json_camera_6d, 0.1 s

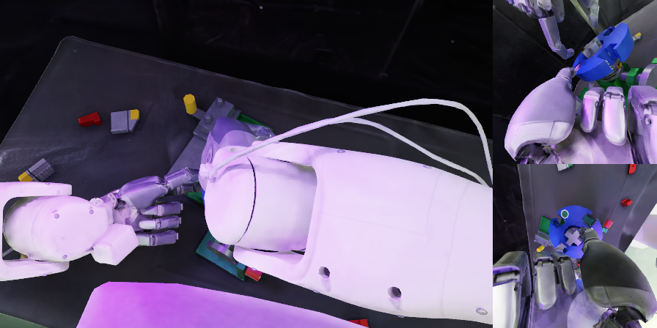R 8 19 589, 38 11 92, 60 72 -34, 57, tips -51 -60 202, -48 -126 203, -21 -75 99, -2 -79 92, 15 -87 82. L -70 34 644, 97 -23 9, 1 39 92, 43, tips -51 71 199, -48 124 200, -20 75 102, 0 77 96, 19 83 84. Camera 796, 0 -40 -92
{"right": {"position": [0.008, 0.019, 0.589], "rotation": [0.699, -0.683, -0.212, 0.604, 0.723, -0.337], "gripper": 0.057, "thumb": [-0.051, -0.060, 0.202], "index": [-0.048, -0.126, 0.203], "middle": [-0.021, -0.075, 0.099], "ring": [-0.002, -0.079, 0.092], "little": [0.015, -0.087, 0.082]}, "left": {"position": [-0.070, 0.034, 0.644], "rotation": [0.242, 0.891, -0.383, 0.009, 0.393, 0.920], "gripper": 0.043, "thumb": [-0.051, 0.071, 0.199], "index": [-0.048, 0.124, 0.200], "middle": [-0.020, 0.075, 0.102], "ring": [0.000, 0.077, 0.096], "little": [0.019, 0.083, 0.084]}}

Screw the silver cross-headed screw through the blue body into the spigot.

{"right": {"position": [0.008, 0.018, 0.585], "rotation": [0.699, -0.684, -0.208, 0.605, 0.721, -0.338], "gripper": 0.060, "thumb": [-0.051, -0.060, 0.202], "index": [-0.048, -0.126, 0.203], "middle": [-0.021, -0.075, 0.099], "ring": [-0.002, -0.079, 0.093], "little": [0.015, -0.087, 0.082]}, "left": {"position": [-0.074, 0.035, 0.643], "rotation": [0.242, 0.891, -0.384, 0.010, 0.393, 0.919], "gripper": 0.046, "thumb": [-0.051, 0.071, 0.199], "index": [-0.048, 0.124, 0.200], "middle": [-0.020, 0.075, 0.102], "ring": [0.000, 0.077, 0.095], "little": [0.019, 0.083, 0.084]}}
